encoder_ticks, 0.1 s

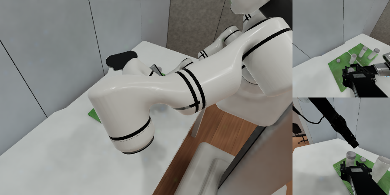R joints 36 129 47 39 -4 12 -150, 408 138 76, 54 73 -42, 81 -59 0, 52. L joints -37 -65 146 111 -31 -34 -53, 403 148 181, 54 -36 -76, -55 -83 0, 48. Camera 22 571 747, 37 -57 -73, -84 -54 0
2463,3517,2587,2489,2002,2181,342,52,1630,1309,3709,3313,1692,1665,1441,48

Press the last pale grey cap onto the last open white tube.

2463,3517,2587,2489,2002,2182,342,53,1582,1368,3689,3333,1604,1659,1445,49
